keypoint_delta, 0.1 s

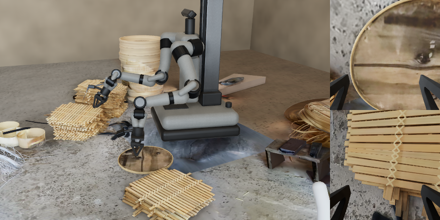R -440 718 2037, -55 79 -27, -3 31 95, 90. L -148 805 1598, -9 100 0, -6 0 100, 90. Base. Camera 908, 0 34 94, 100 0 0

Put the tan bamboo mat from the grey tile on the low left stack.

R500500500500501504500499495 L500500500500500496500500505 B507494490
